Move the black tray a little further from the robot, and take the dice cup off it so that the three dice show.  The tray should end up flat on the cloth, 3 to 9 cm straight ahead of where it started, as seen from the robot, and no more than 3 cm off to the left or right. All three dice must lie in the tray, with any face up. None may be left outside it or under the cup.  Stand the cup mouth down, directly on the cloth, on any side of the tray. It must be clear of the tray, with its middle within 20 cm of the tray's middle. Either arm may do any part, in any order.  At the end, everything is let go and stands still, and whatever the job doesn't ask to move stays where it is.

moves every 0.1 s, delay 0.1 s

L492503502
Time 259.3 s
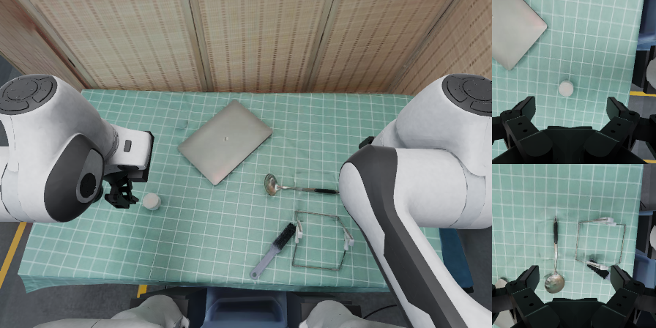C568 R557645298500600501495501400085e551561179 L429646300499600501498501400085e426561182

L483507503
L467514506
L458518508
L449522511500499500500
L445524512
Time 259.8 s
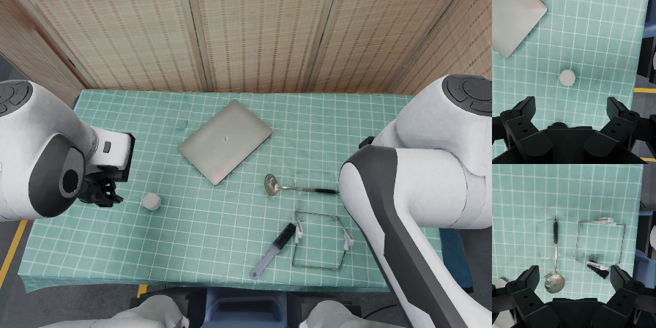C568 R557645298500600501495501400085e551561179 L413653303499600501499501400085e426559188

L443526512500499500500
L444526511
L445528511500499500500
L446530511
L447533512499499500500
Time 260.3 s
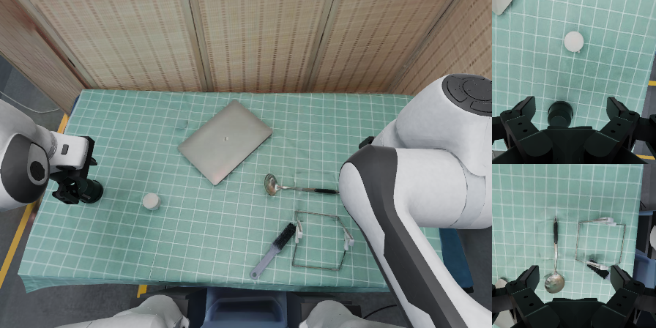C568 R557645298500600501495501400085e551561179 L384667308500600501501501400085e422554207

L449534511
L454538511
L457541510500499500500
L469540508
L478536507
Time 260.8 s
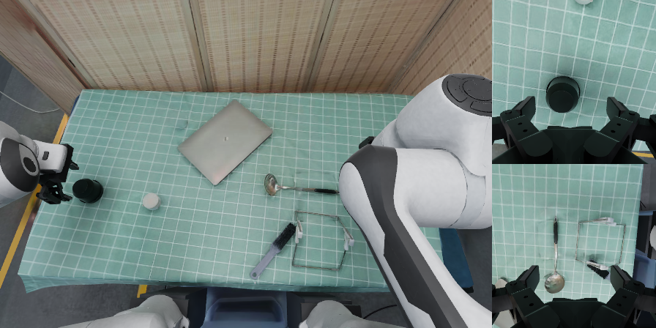C568 R557645298500600501495501400085e551561179 L362687312499600499503499400085e416555231

L490526504
L494520501
L498509501
L499502501
hold
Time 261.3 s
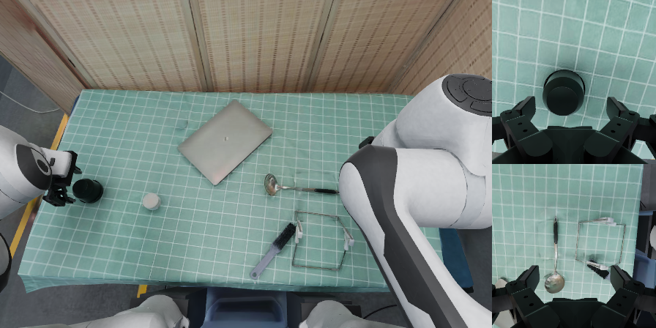C568 R557645298500600501495501400085e551561179 L359696313499600499503499400085e413558243

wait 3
L496506504
L493511508
L492524509
L494529507
L496525504
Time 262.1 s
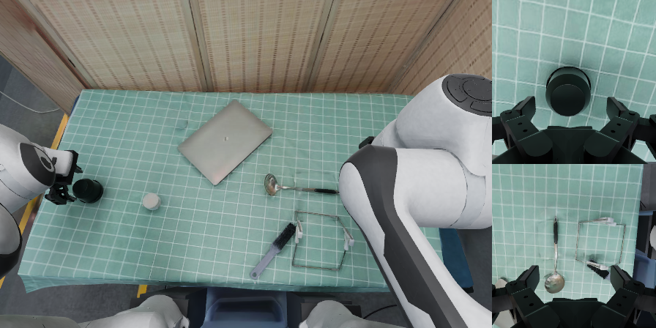C568 R557645298500600501495501400085e551561179 L357703315500600499503499400085e412561249

L497518504
L499514503
L500515501
L499514501
L498510502
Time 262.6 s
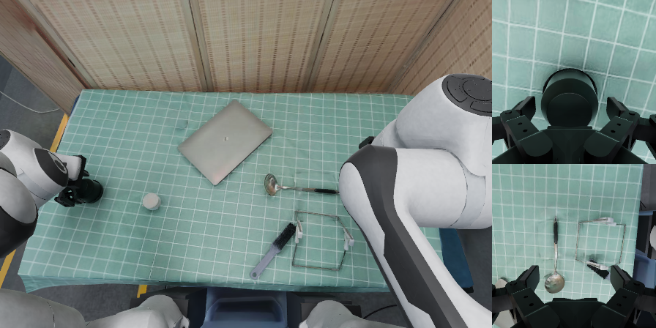C568 R557645298500600501495501400085e551561179 L357711316500600499503499400085e410564257

L499506502
L499506501
L500507501
L499509500
L499509501
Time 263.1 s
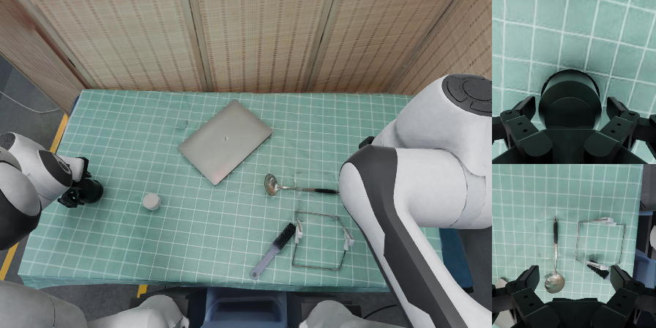C568 R557645298500600501495501400085e551561179 L357714316500600499503499400085e409566259

L499506501
L499502501
hold
hold
hold
L499501501500499500465
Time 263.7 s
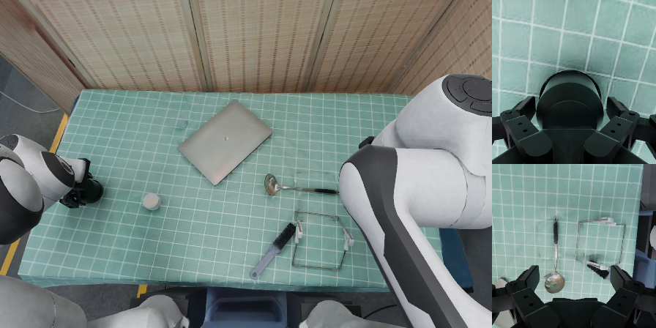C568 R557645298500600501495501400085e551561179 L356715316500600499503499400085e409567260

L499500501500499500465
L500500501500500500468
L500501500500500500478
L500500504500500500481
L500499508500500500481
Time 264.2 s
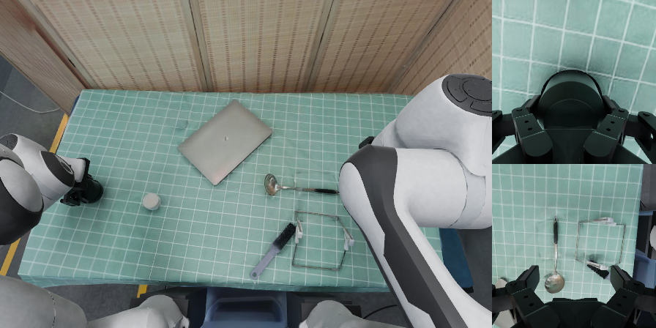C568 R557645298500600501495501400085e551561179 L356715317500600500503500400069e409567261

L499499516500500500481
L499500521
L499501515
L500501512
L499501510
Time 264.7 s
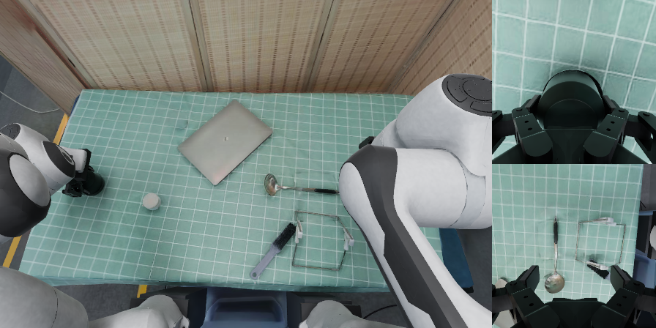C568 R557645298500600501495501400085e551561179 L356714324500600500503500400069e409569264

L499501514
L500502512
L500501508
L499500507
L499500507
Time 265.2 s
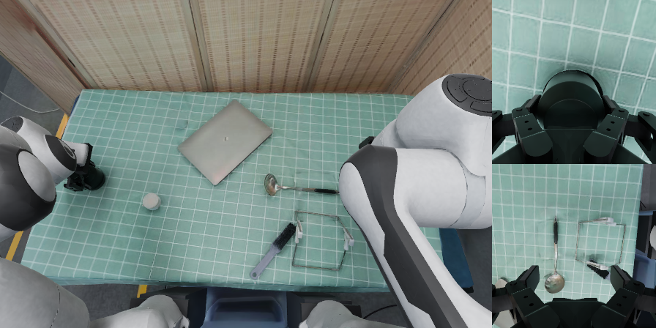C568 R557645298500600501495501400085e551561179 L356714329500600500503500400069e409571266

L500501508
L500501507
L500501504
hold
hold
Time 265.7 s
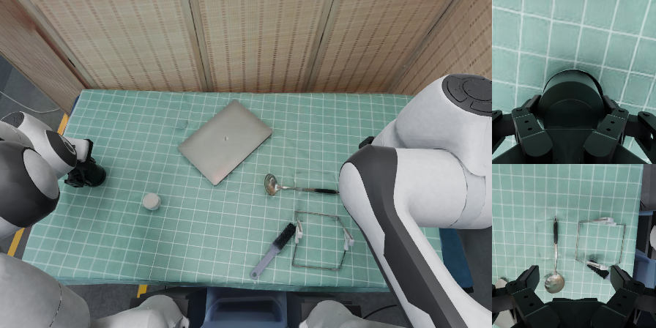C568 R557645298500600501495501400085e551561179 L356714332500600500503500400069e409571267

hold
hold
L500496499
L500492499
L500484498
L501480498
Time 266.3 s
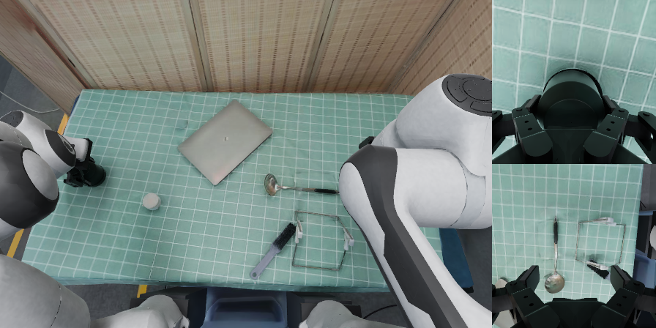C568 R557645298500600501495501400085e551561179 L356712332500600500503500400069e409570265

L501480498
L501483498
L501492498
L501497499
hold
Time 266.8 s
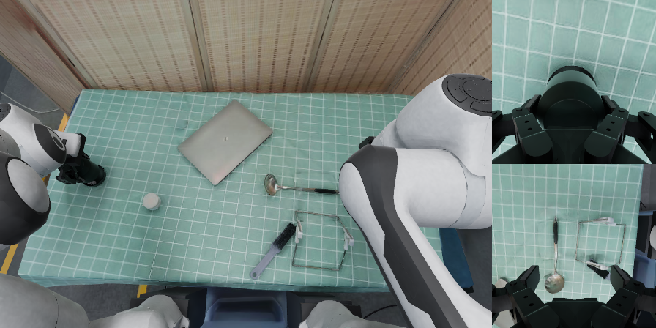C568 R557645298500600501495501400085e551561179 L356705331500600500503500400069e410567261

hold
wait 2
L500500489
L501499478
L502499466
L502498463
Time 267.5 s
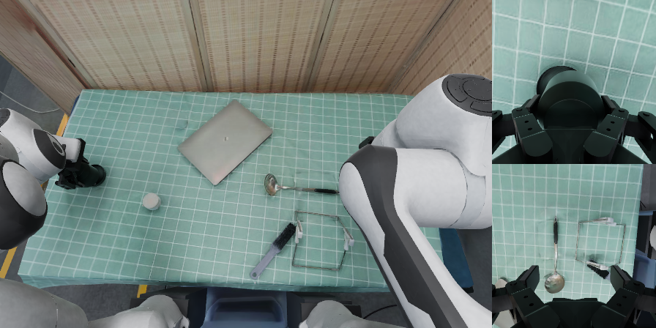C568 R557645298500600501495501400085e551561179 L356705324500600499504499400069e411565258

L502500465
L502505467
L502508471
L501509475
L501506481
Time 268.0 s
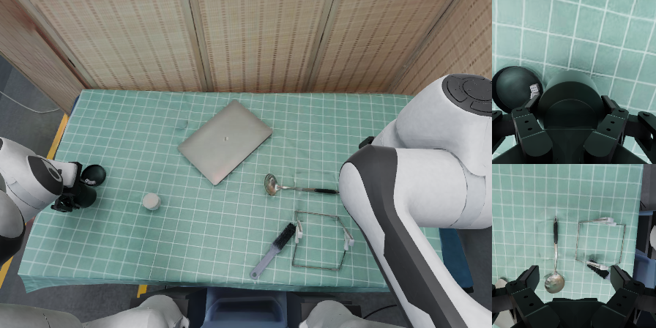C568 R557645298500600501495501400085e551561179 L356708308499600499504499400069e410562251

L501502490
L501505496
L500509499
L501512498
L500510499
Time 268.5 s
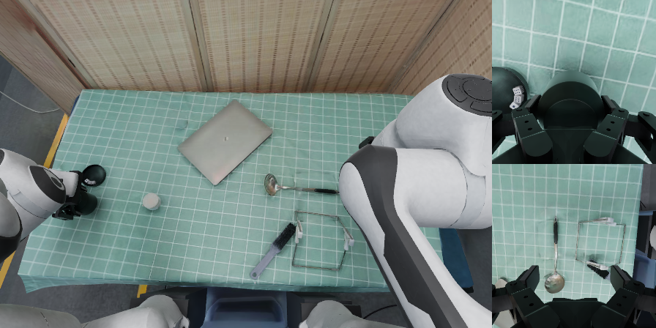C568 R557645298500600501495501400085e551561179 L357712304500600499504499400069e410562252

L500506499
L500506499
L500508499
L500508500
L500504500
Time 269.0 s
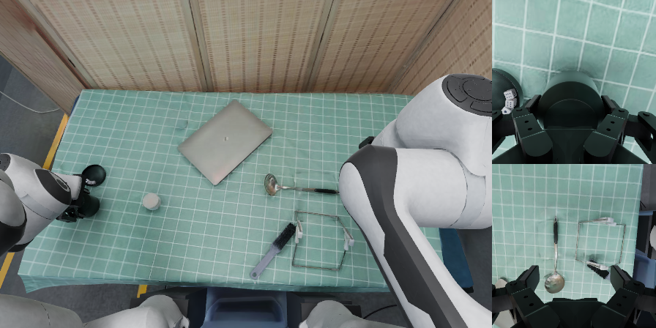C568 R557645298500600501495501400085e551561179 L357715304499600499503499400069e408564254

hold
hold
hold
hold
L500499501500500500516
L500499500500500500516
